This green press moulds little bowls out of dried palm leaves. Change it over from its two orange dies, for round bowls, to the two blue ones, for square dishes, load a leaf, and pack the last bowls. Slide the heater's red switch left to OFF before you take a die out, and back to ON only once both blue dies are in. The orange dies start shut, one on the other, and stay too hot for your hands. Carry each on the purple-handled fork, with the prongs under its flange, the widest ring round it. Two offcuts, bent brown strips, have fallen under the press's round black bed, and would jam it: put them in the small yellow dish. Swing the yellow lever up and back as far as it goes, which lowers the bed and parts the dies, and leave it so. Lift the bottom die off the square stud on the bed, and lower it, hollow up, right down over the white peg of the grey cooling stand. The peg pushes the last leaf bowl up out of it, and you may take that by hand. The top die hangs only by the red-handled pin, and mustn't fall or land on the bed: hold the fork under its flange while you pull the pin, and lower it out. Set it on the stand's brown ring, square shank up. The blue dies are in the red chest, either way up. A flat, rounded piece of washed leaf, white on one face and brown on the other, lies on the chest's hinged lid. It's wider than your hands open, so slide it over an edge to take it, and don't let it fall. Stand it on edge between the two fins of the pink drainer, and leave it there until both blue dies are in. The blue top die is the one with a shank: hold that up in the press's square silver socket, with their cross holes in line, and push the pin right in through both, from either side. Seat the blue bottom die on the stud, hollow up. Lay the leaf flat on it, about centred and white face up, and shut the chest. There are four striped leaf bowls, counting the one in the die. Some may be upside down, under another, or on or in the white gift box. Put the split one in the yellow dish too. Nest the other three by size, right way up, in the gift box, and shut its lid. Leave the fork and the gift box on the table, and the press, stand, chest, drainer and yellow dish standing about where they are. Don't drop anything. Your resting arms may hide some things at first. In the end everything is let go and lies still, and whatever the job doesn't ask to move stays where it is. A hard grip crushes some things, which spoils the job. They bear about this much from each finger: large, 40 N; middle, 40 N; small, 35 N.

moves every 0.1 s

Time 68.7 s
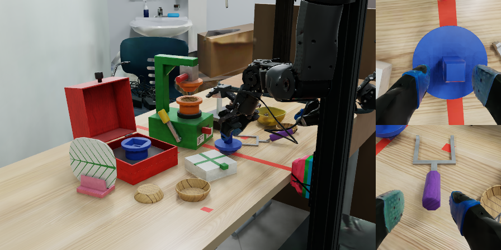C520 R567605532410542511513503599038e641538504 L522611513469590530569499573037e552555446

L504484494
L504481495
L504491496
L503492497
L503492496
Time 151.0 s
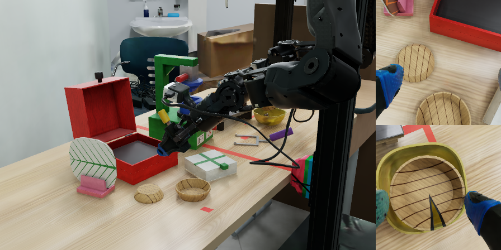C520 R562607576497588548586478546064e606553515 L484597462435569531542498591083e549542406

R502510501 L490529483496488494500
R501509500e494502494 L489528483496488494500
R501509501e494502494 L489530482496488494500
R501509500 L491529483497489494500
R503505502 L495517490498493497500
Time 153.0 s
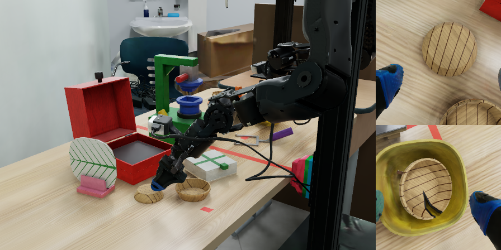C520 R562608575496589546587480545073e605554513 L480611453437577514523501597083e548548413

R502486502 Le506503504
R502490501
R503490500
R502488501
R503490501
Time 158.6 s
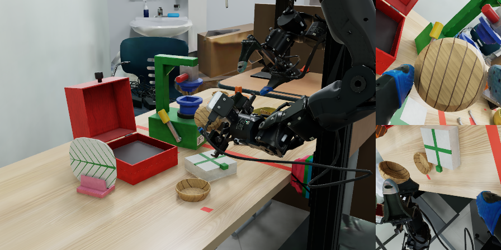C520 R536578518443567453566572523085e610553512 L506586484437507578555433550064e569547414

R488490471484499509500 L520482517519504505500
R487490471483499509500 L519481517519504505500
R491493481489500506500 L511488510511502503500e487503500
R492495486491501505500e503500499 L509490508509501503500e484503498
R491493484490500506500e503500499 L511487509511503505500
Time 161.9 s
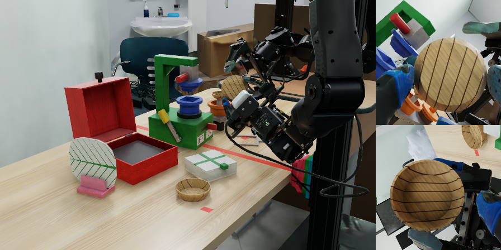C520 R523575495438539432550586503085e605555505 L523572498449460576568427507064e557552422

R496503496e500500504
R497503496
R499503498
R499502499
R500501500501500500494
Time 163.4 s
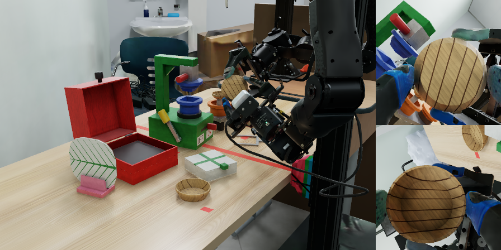C520 R521576494438539432550586504064e605555506 L522572498449459576568427507064e557552422

R500500500500500500504
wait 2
L501500500500500500522
L501500500500500500522
L500500500500500500514
hold
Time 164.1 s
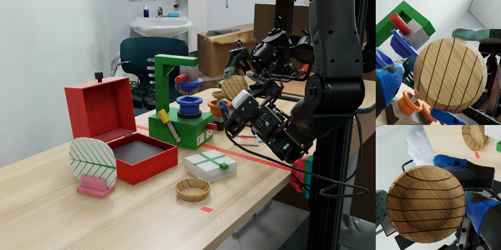C520 R521576494438539432550586504064e605555506 L522572498449459576568427507084e557552421

hold
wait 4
R502501504506498502500 L507507488
R504502508512495505500 L514514477499500500500
R504501509511495505500 L515516478497501499500
R503500509511496506500 L511518477494501500494
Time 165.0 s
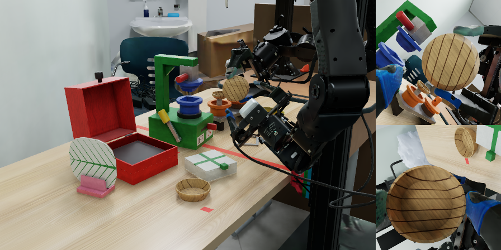C520 R522576497439544434545588517064e606554508 L526575491449460576569428508084e558551419

R504501508512495507500 L509519473493501503494
R504501507511496505500 L507519473492500502487
R504502509512496505500 L503521474488500503487
R505501509514494507500 L499522472485500505487e492493486
R504501508511496505500 L497517478488500504487
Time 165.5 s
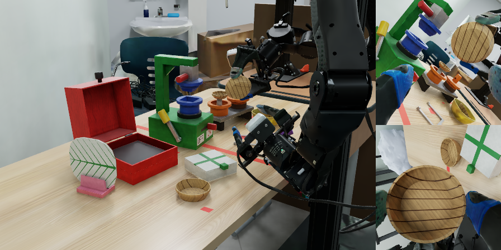C520 R524577501439550439533586538064e609554512 L527585478452471582574436520064e557549414

R503501508511496506500 L497517480488500503487
R504502510515494508500 L495520477485499505487
R506503511517494508500 L494525474481499506487
R506502511517494508500 L492525477480499506487
R506502511516493508500 L493525484481499506487
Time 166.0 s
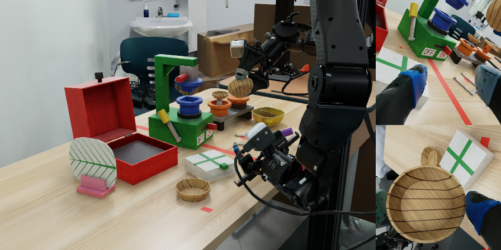C520 R526578507437557446516576563064e613552515 L525595467453490588579451537040e555546410

R505501511516493508500 L493524487482499506487
R505502511517494508500 L493524493482499506487
R506501510517493508500 L493523496482498506487
R506501510516493508500 L495522501482499506487
R505501511516493508500 L496522505483499506487
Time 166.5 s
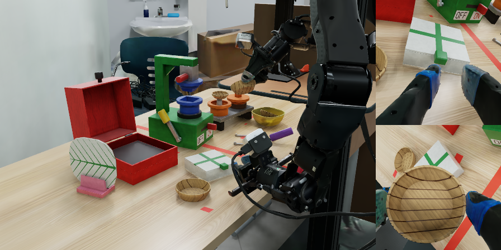C520 R527578513434562456497556583064e618550518 L522607464451515586582475551017e554546409

R506502511516493508500 L496521509484499506489
R506501511516494508500 L495521511483499506492
R504501506510496505500 L496510509491500504494
R503500506508497504500 L496508509493500504495
R503500508510496505500 L497513508490500504500
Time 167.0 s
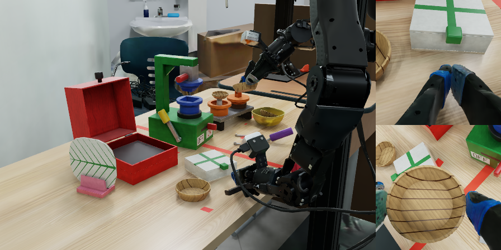C520 R529578517431563464484535592064e622548520 L520616467449531580583495555000e554547411

R504501508510496505500 L498512509490500503500
R503500505506498503500 L499507506494500502500
R503500506508497504500 L500501505499500501504
R503499508511496506500e510491509 L501500504
R504501508510496505500e510490511 L501500502
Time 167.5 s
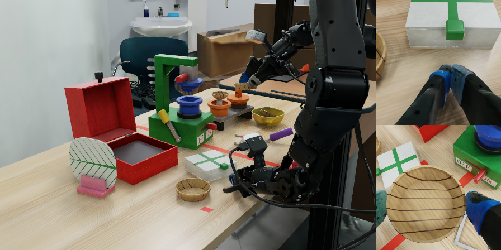C520 R530578521427562470476518595064e625546522 L519618468447535577583501556000e555548412

R504502506510496504500 L501500502
R504502506510496504500 L501500502
R505502506509496504500 L501500502
R504501505507497503500e507491510
R503502502503499501500e504492509
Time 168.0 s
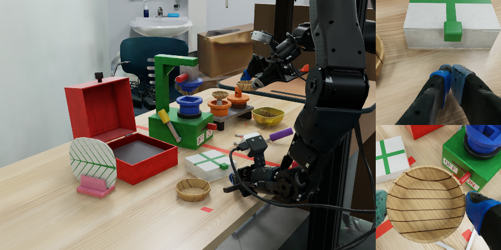C520 R531578524425561474470503595064e628542525 L519618469447535578583501556000e555548412

R501502500
hold
R499499502
hold
hold
L494502510
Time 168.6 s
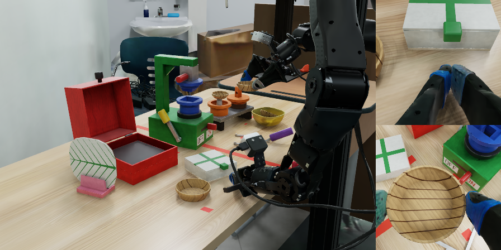C520 R531578524425561474469503595064e629542526 L519618469447535577583501556000e554548412

L488504520
L488488517
L493474507501500501500
L495467505504500502500
L492467510506499503500
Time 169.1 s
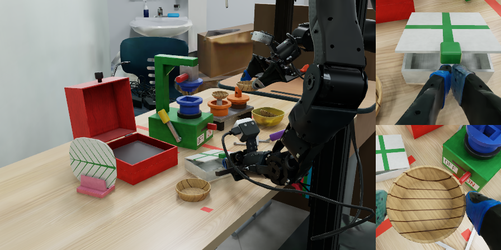C520 R531578524425561474469502595064e629542526 L515610476447532579583501555000e553546410

L489469515506499503500
L486470517505499502500
L485474520
L484476522
L483480523
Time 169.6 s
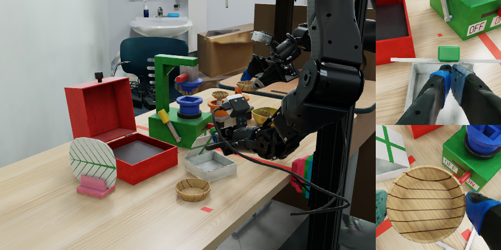C520 R531578524425561474469502595064e629542526 L509599486447528580583500556000e550545408

L483485521
L487490518
L492494511
L494496509
L494498509
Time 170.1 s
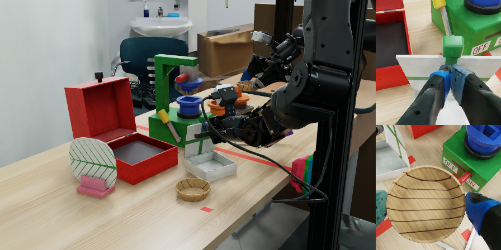C520 R531578524425561474469502595064e629542526 L504595492446527580583501556000e548546411

L493498509
L495499507
L496500506
L497500507
L496500507
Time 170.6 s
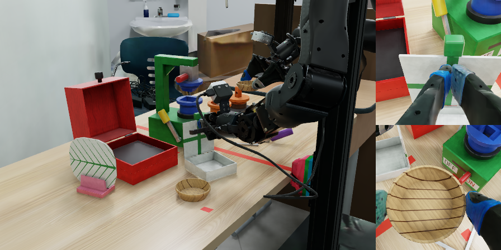C520 R531578524425561474469502595064e629542526 L501594496445526579582501557000e546548414

L497500506
L498500503
hold
hold
hold
L507491487499501499500
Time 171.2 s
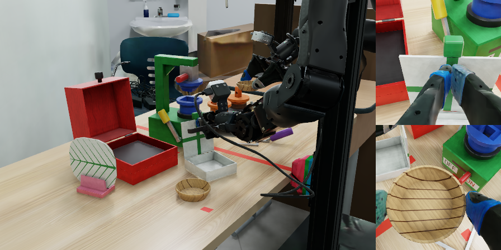C520 R531578524425561474469502595064e629542526 L501594497446527580583501556000e546547414

L514481474498501499500
L510490464493500495540
L503503464489499492540
L498505474491499494540
L498508475491499493540
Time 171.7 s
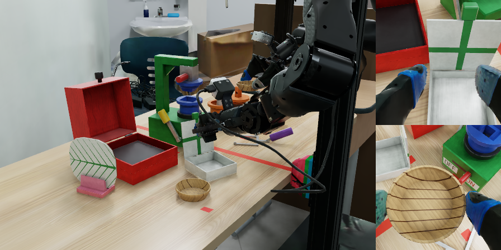C520 R531578524425561474469502595064e629542526 L504593482449542575583500556050e545538402

L498512470488498491540
L497509476490499494536
L498508478491500494520
L497512471489499492508
L497509476491499494500
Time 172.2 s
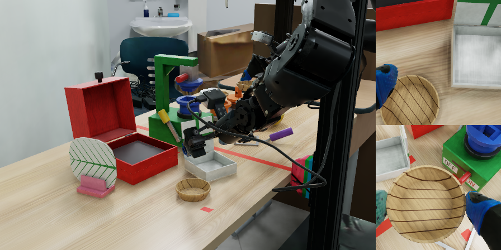C520 R531578524425561474469502595064e629542526 L502599468454562563581501558093e542531397

L497508478491499494500
L498510477490499493500
L496509477491499494500
L498505487495500496500
L498505488495500497500
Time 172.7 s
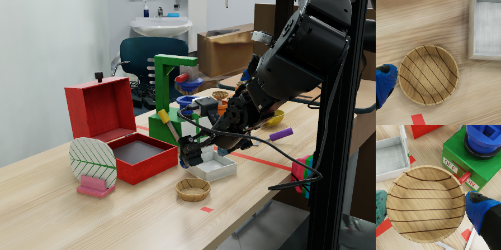C520 R531578524425561474469502595064e629542526 L502603460460574554581500559094e539527396

L498505487495499497500
L497505487495499497500
L498504489496500497500
L498503490496500498500
L497502491497499499500
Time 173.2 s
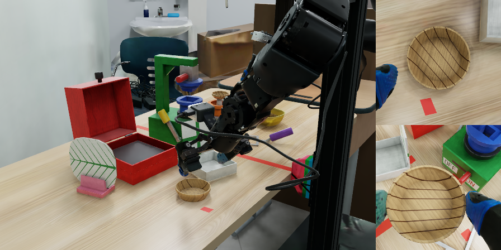C520 R531578524425561474469502595064e629542526 L501605455464579549581500559094e537525395

L497503492497499498500
L498503491496499498500
L498502493
L498500497
L498500498
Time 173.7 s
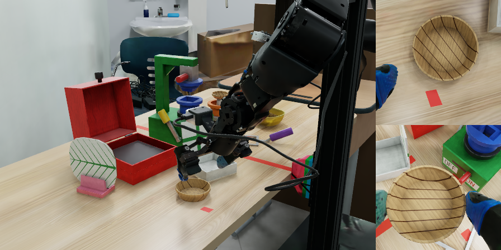C520 R531578524425561474469502595064e629542526 L501607452465582545580501560094e537525395

L499499499
L499499499
hold
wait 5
L498507503
L496515507
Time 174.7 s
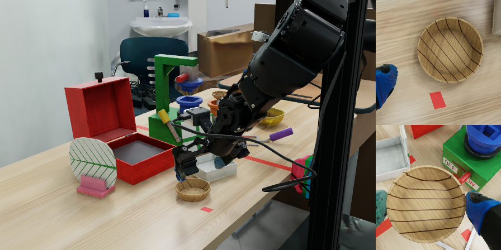C520 R531578524425561474469502595064e629542526 L500608452464582545580502560094e537526396

L495519509
L495519509
L495516507
L497514506
L498510504
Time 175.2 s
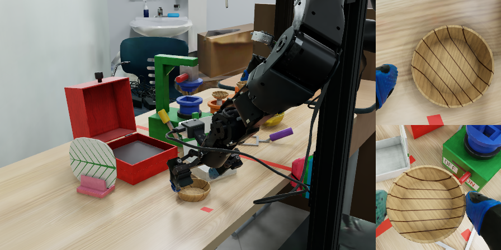C520 R531578524425561474469502595064e629542526 L497615456464582545580501560094e538534401

L498507504
L500504502
L501503502
L502503501501501499494
L502502501501501499494
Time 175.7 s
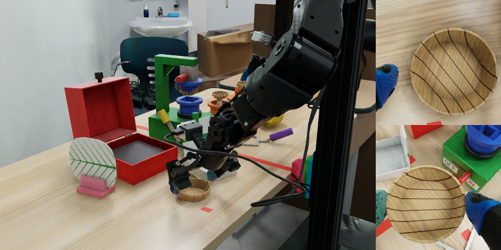C520 R531578524425561474469502595064e629542526 L496617456465582545580501560091e538535402

L502501501500501500487
L502501501500501500487
L502501501500500500487
L500500501500500500487
L501500501500500500487
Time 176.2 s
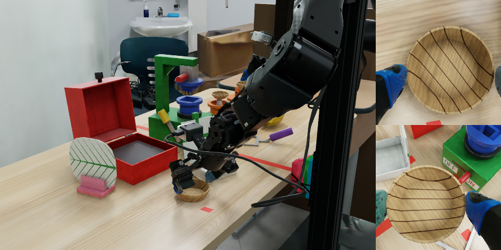C520 R531578524425561474469502595064e629542526 L497617456465582545580501560077e538535402

L500500501500500500494
L500500500500500500494
L501487499500500500494
L501473498499500500504
L507463503
